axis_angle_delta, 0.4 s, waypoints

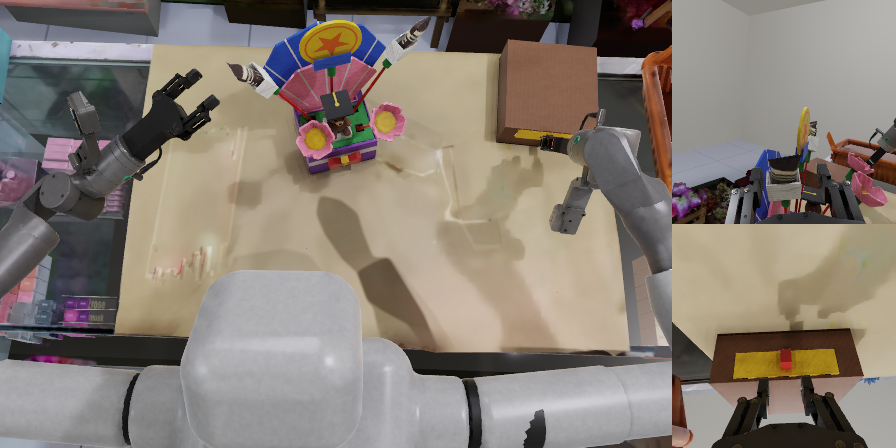R 466 -427 89, 50 -5 -87, 10 100 0, 30. L 445 166 292, 56 -77 29, -83 -54 16, 52. Camera 2 -45 1040, 31 1 -95, 2 -100 -1

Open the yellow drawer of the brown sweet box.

right position: 1.9 0.1 -3.8; rotation: 0.44 0.88 -0.17 0.4; gripper: 3.0
left position: 0.0 0.0 0.0; rotation: -0.10 -0.67 0.73 0.2; gripper: 5.3
